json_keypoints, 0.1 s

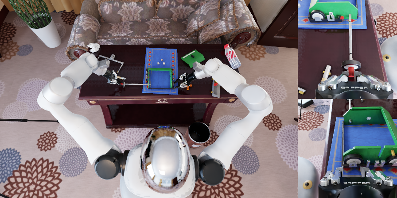R 567 -108 24, -3 67 -74, 100 4 0, 41. L 552 270 28, 5 -52 -85, -100 -4 -3, 14. Camera -84 43 1054, 46 2 -89, 6 -100 1
{"right": {"points": [570.4, -188.5, 113.4, 536.3, -109.6, 24.2, 597.5, -107.1, 24.1]}, "left": {"points": [546.8, 333.1, 130.3, 535.5, 269.8, 27.5, 569.1, 271.0, 28.6]}}

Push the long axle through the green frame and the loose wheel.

{"right": {"points": [570.4, -188.6, 113.4, 537.1, -109.7, 24.2, 596.7, -107.2, 24.0]}, "left": {"points": [546.4, 317.6, 130.2, 541.8, 254.5, 27.7, 561.8, 255.1, 28.4]}}
